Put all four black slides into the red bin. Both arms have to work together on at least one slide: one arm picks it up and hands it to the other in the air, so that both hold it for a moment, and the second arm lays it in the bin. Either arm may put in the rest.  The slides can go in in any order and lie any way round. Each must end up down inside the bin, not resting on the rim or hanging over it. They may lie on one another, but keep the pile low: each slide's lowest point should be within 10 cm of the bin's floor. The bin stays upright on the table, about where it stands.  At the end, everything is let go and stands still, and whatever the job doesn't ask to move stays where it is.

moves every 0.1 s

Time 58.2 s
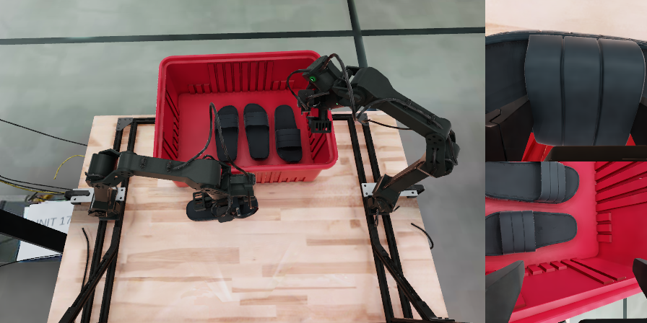C565 R547687384475583549501449586079 L491723320526597504405526486060

L549400493493501460490
L531370494493502455490
L511313493492505439490
L501351495495504453490
L469351496497504454490
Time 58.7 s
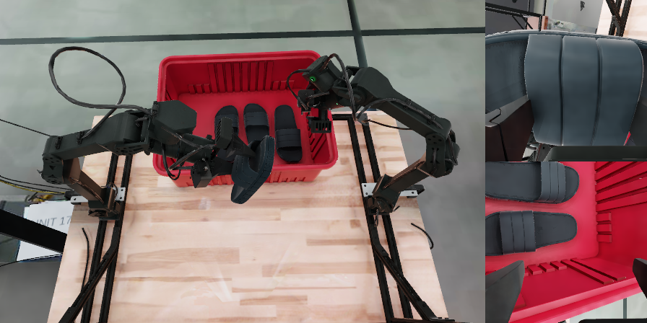C565 R547687384475583549501449586079 L501650317590542492457589483060

L438337495498505450490
L452386497499504464490
L442404496499503469490
L455438497500502479490
L481471499500502490490
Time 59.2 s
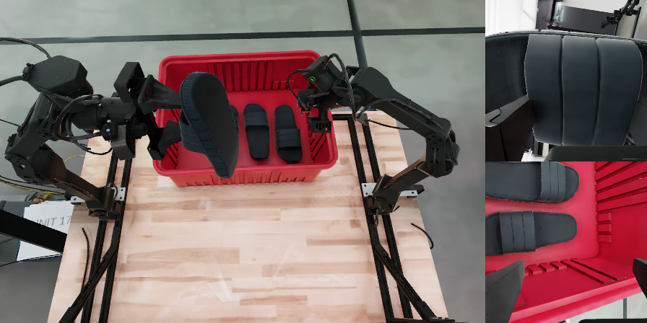C565 R547687384475583549501449586079 L481603315599493487505598483060

L488485500500501495490
hold
hold
hold
L498499500
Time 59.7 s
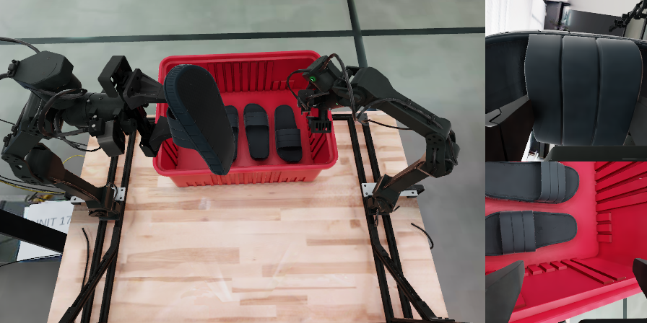C565 R547687384475583549501449586079 L477599315598488485510598483060

hold
hold
hold
L507507505499498503490
L523526518497495510490
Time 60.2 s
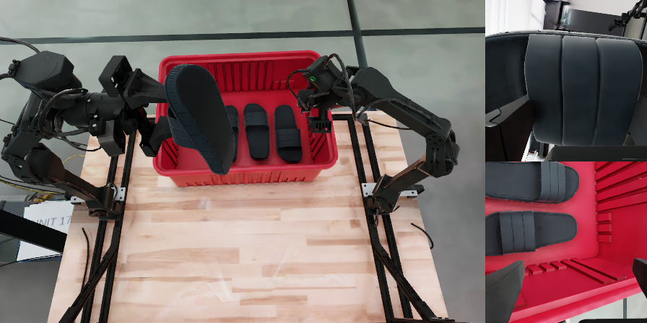C565 R547687384475583549501449586079 L477600315598488486509598483060

L542552539494489519490
L554582562489484528490
L552607585484479534490
L538625603479474538490
L517580566486483524490
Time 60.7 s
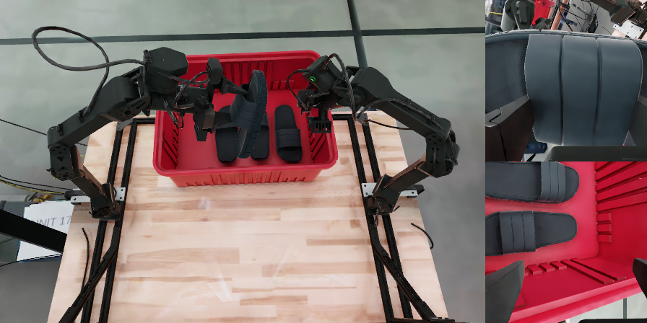C565 R547687384475583549501449586079 L499648354590541515469584455060

L500585571483480524490
L482612591476473530490
L482588570481479523490
L467590561479478523490
L445598566474472525490
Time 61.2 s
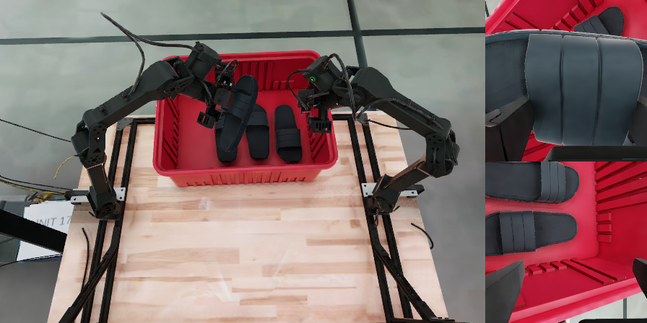C565 R547687384475583549501449586079 L489691388558578523466548419060

L421617572467464530490
L419604550468467527490
L429575529474473519490
L443554516480479514490
L465531506488488508490
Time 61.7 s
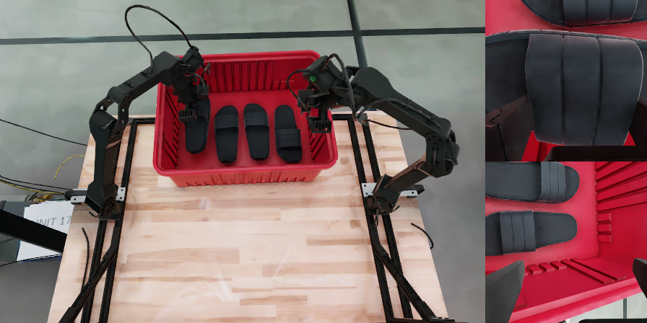C565 R547687384475583549501449586079 L454732407517598500502500400060

L487511501495496503490
L497502500
hold
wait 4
L500505500
L500510500
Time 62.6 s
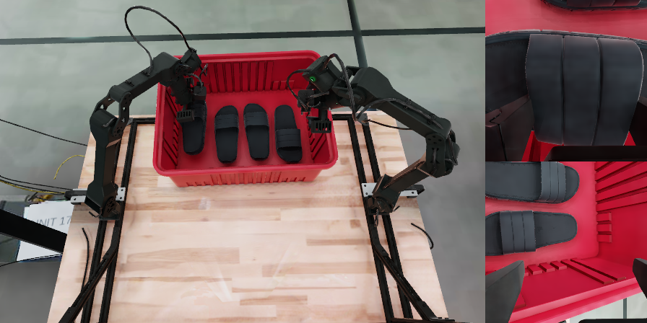C565 R547687384475583549501449586079 L451735407515599496506495400060

L500513500
L501511500
L500507500
L500504499
L500503500500500500521
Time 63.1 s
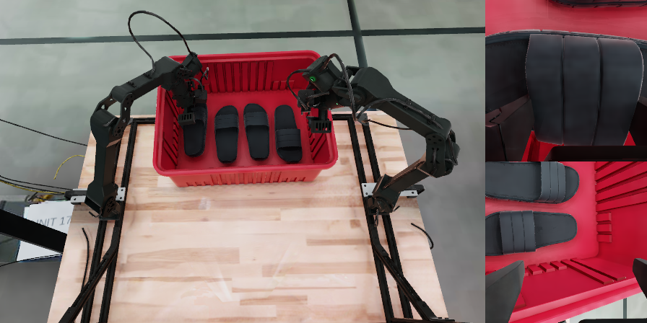C565 R547687384475583549501449586079 L451739407515599496506495400060

L500501500500500500521
L500501500500500500519
hold
L499495500
L499488500
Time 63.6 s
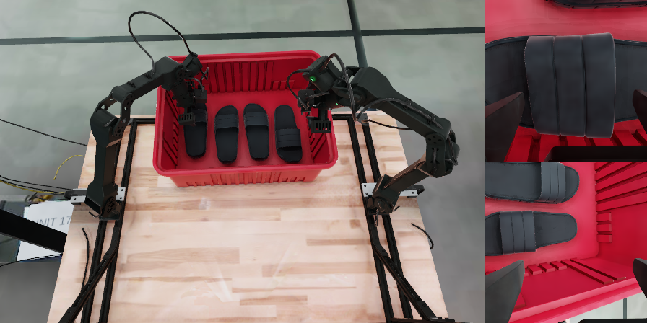C565 R547687384475583549501449586079 L451739407515599496506496400080

L499484501
L499485500
L498485500
L499487500
L499493500
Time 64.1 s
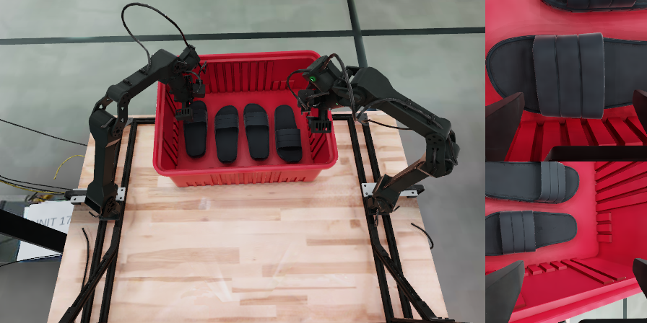C565 R547687384475583549501449586079 L450732407515599497506496400080

L500498500
hold
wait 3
L501486499504501501500
L502453495513504502500
L502416486523507503500
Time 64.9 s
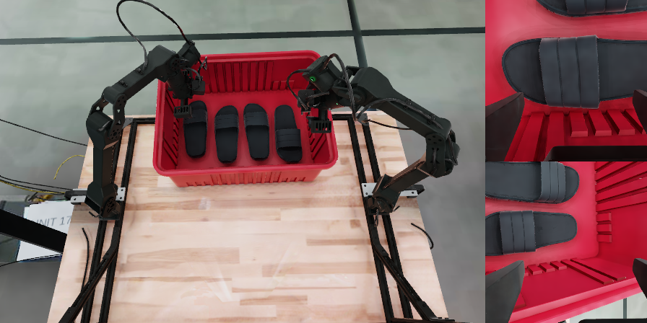C565 R547687384475583549501449586079 L451720406514599507502507400080

L496396477528507503500
L488401473527505501500
L487433479519503500500
L493473490508501500500
L498496498
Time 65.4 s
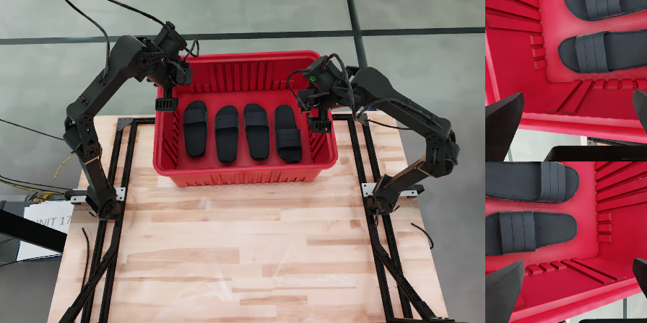C565 R547687384475583549501449586079 L448686397514592537495538408080

hold
hold
hold
hold
hold
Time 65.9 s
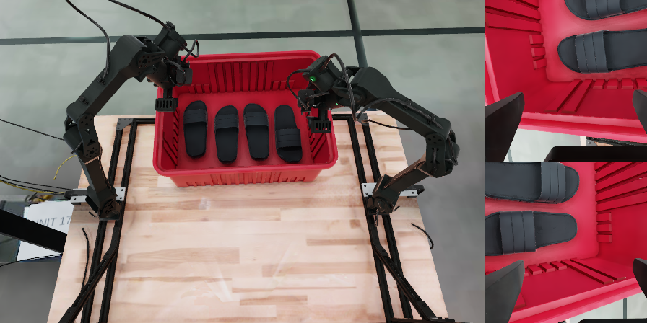C565 R547687384475583549501449586079 L448686398513592537495538408080

hold
hold
hold
hold
hold
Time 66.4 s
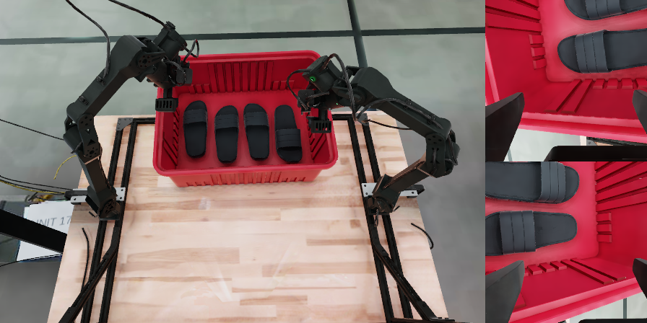C565 R547687384475583549501449586079 L448686398513592537495538408080

hold
hold
hold
hold
hold
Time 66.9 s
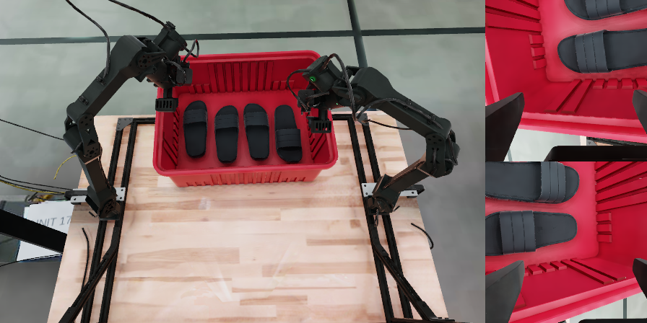C565 R547687384475583549501449586079 L448686398513592537495538408080

done
